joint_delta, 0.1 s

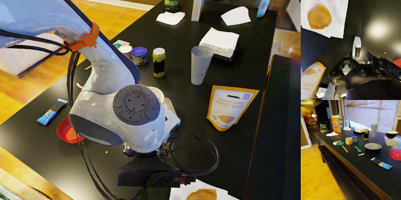R joints -53 25 3 -133 34 160 -106, 337 -396 77, 20 7 -98, -40 92 -1, 61. Camera 120 -524 613, 59 32 -74, 42 -90 -5

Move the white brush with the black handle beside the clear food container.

R500528502518501508499501
